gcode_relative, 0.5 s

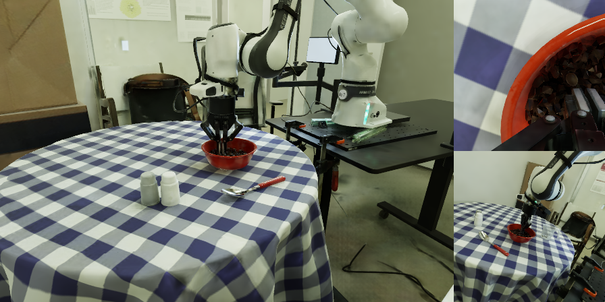R 545 34 39, 0 0 -100, -86 51 -1, 6. Camera 851 763 347, -38 -85 -37, -91 41 0

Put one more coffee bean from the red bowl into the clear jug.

G91 G1 X-0.1 Y-0.3 Z0.5 A-0.1 B0.3 C-0.2 S0.3
